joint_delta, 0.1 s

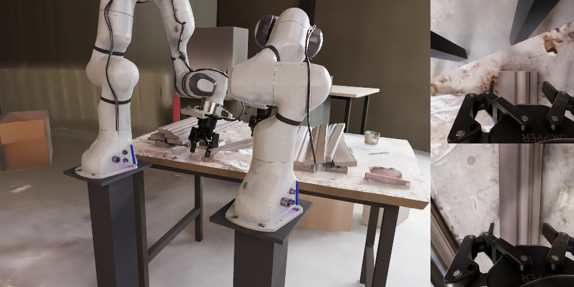R joints 12 54 17 -77 -8 121 43, 619 11 13, -19 4 -98, 26 97 -1, 88. L joints -16 10 -18 -155 -6 147 -15, 248 109 12, -31 8 -95, 26 96 -1, 88. Camera -807 -624 425, 82 51 -27, 53 -85 1

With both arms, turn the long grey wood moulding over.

R503503497501493512498501 L495503501501504501482500
